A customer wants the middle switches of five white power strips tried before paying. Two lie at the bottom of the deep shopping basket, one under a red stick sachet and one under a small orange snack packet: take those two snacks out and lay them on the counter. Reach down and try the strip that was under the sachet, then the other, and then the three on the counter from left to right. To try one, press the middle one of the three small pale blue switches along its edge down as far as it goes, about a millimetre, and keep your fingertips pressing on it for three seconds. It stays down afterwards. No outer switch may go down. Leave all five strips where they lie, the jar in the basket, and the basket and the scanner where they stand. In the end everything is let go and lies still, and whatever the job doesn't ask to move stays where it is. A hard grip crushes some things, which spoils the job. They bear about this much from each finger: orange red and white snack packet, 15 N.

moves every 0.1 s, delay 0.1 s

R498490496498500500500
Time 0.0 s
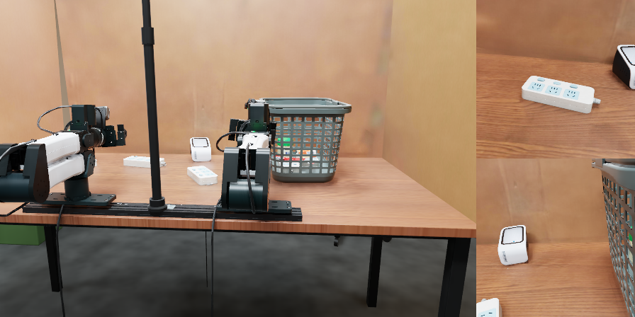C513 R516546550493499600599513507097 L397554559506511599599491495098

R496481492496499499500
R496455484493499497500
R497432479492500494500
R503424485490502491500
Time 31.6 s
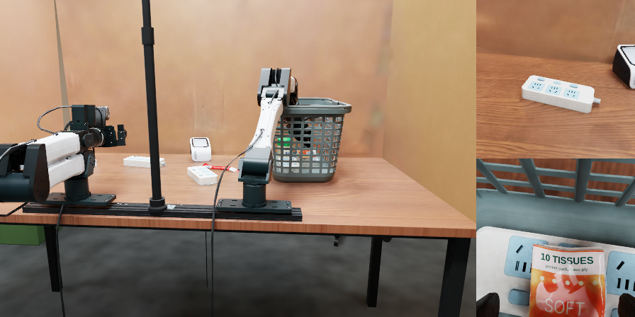C513 R571571609547588511510507401065 L397554559506511599599491495098

R501520497496501501500
R501517498497500501500
R501517498497500501500
R501518497496500501500
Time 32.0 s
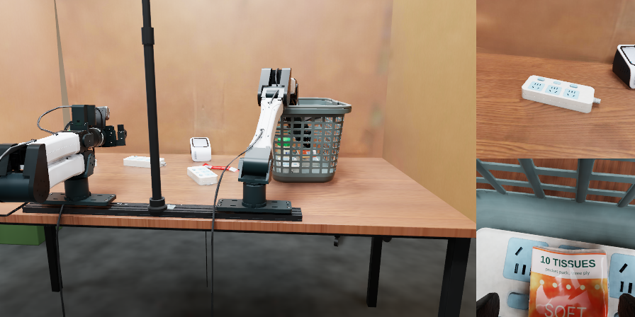C513 R571572609547588511510507401065 L397554559506511599599491495098

R500516496496500501500
R500516497496500501500
R500516497496501501500
R500515497497501501500
R500513498497500501500
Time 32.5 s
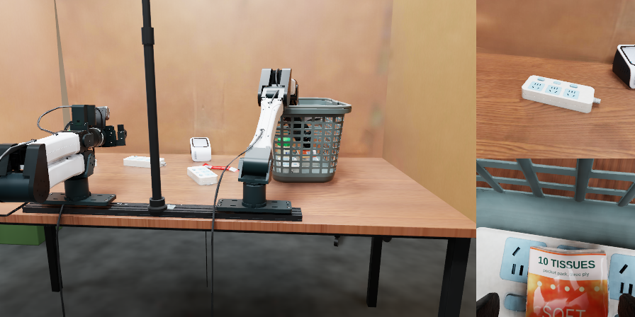C513 R571573609547588510510506401065 L397554559506511599599491495098

R500508498
R500504499
hold
hold
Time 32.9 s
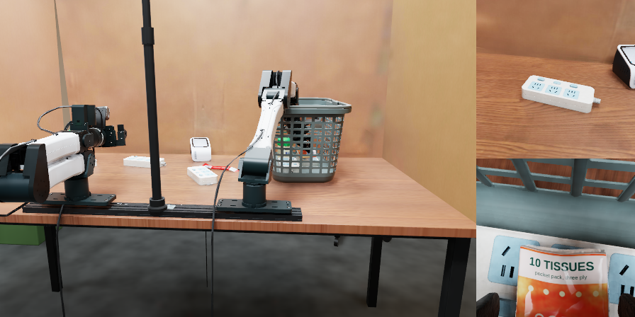C513 R571576608546588508510504401065 L397554559506511599599491495098

hold
R500500500500500500478
R500500500500500500478
R500500500500500500489
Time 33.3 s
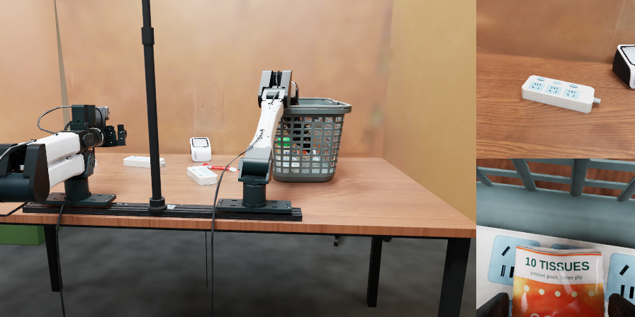C513 R571576608546588508510504401050 L397554559506511599599491495098

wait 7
R500490501502500499500
R500481501504500498500
R501469502506500498500
R501458502509500497500
R498439502509500497500
R495421502510499497500
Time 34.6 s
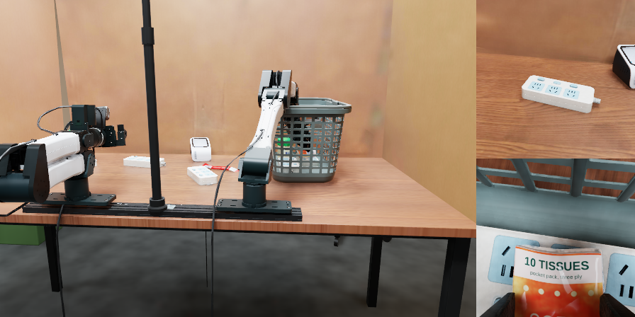C513 R571574608546588508510504401045 L397554559506511599599491495098

R497428506511499496500
R492423507514499496500
R483421499512498497500
R473412497515496496500
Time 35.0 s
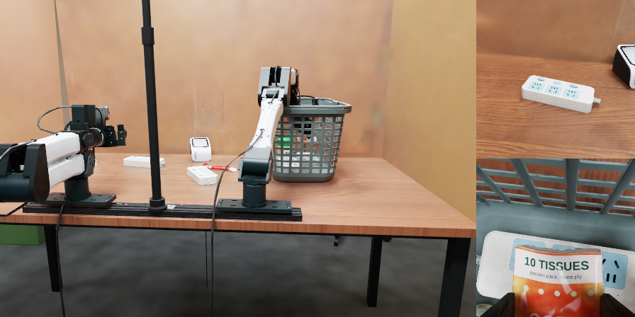C513 R570558606547588509510505401045 L397554559506511599599491495098

R476428502515496496500
R472425497515496497500
R469425490514496497500
R463418488516496497500
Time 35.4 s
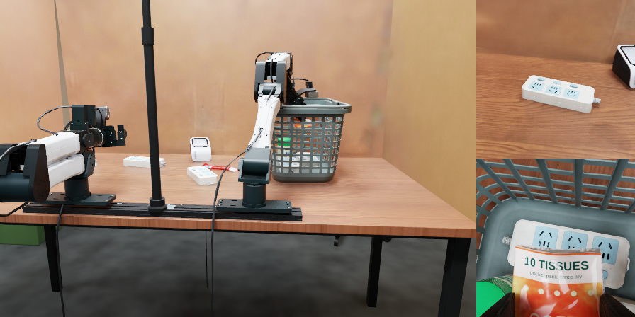C513 R564545605548586517515512402045 L397554559506511599599491495098

R470429491516497497500
R468428490518497497500
R465431485517497497500
R452434481516496497500
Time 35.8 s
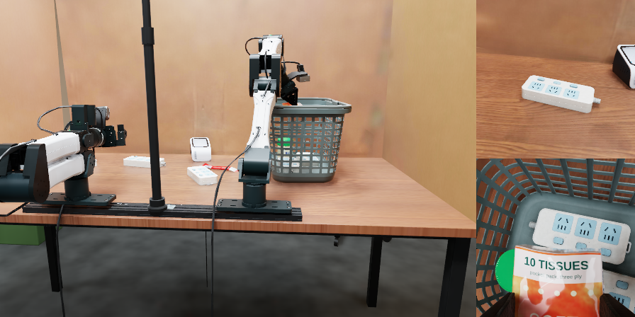C513 R553527603548583530521522405045 L397554559506511599599491495098

R443436477515496497500
R452451479512498498500
R467464484511500498500
R480474488509502499500
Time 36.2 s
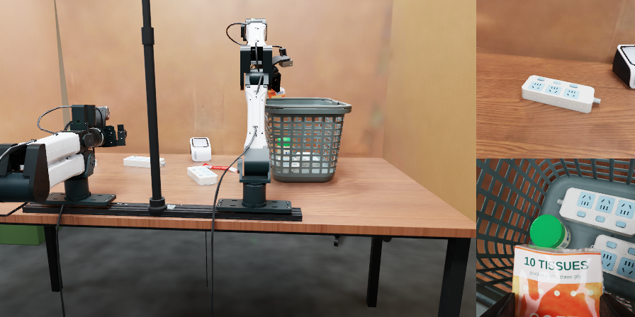C513 R536516599546579540528530409045 L397554559506511599599491495098

R485477488508502499500
R486477489508502499500
R488477489508501499500
R490476490508501498500
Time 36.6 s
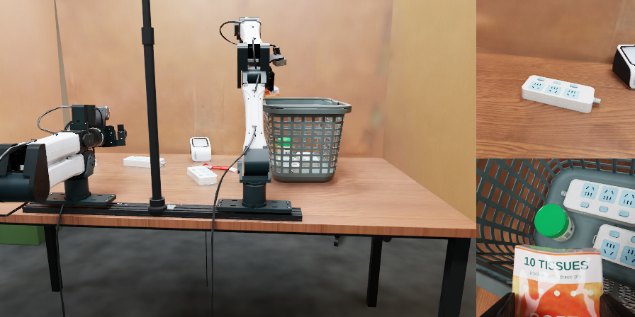C513 R532516598546579541528530409045 L397554559506511599599491495098

R491475490508501498500
R490476491508501499500
R490477490508501499500
R493477490507502499500
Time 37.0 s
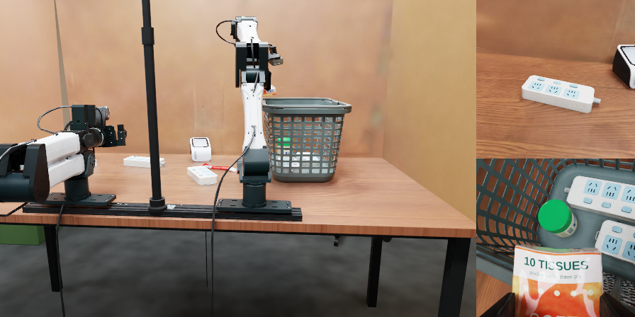C513 R529515597546578542529531410045 L397554559506511599599491495098

R497477490507502499500
R499477492508502499500
R499477493508501499500
R499477493507501499500
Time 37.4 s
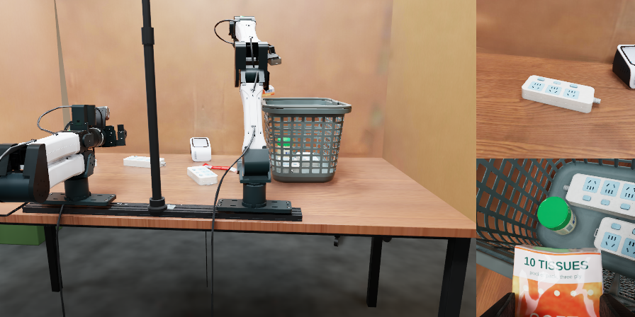C513 R528515597546578542529531409045 L397554559506511599599491495098

R499478492507501499500
R499479494507501499500
R499484495505501500500
R500493498
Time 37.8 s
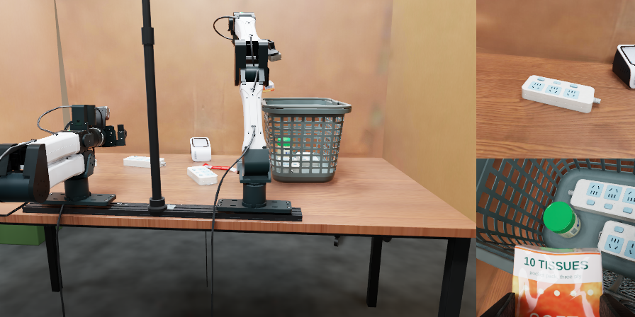C513 R528510595547576545528535411045 L397554559506511599599491495098

hold
R499502501
R499502501
R499502501
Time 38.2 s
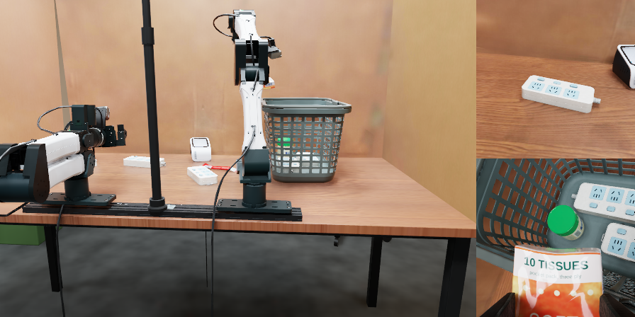C513 R528509595547575547528538412045 L397554559506511599599491495098

R500503501
R500504501
R500504501
R500504502
R500504502
R500503502
R500503502
R500503502
